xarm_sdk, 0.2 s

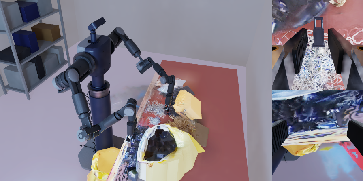R 458 -420 126, -2 0 -100, 0 -100 0, 74. L 571 97 23, -7 0 -100, -8 -100 0, 28. Camera 879 -1470 1319, -29 77 -56, 94 35 0
right.set_servo_cartesian([458.2, -420.1, 126.2, -179.8, 1.0, -0.1])
right.set_gripper_position(838)
left.set_servo_cartesian([570.6, 97.4, 22.6, 179.8, 4.2, -4.5])
left.set_gripper_position(316)

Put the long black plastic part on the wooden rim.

right.set_servo_cartesian([458.2, -420.2, 126.2, -179.8, 1.0, -0.1])
left.set_servo_cartesian([570.8, 97.2, 21.0, 179.7, 4.4, -4.6])
left.set_gripper_position(340)
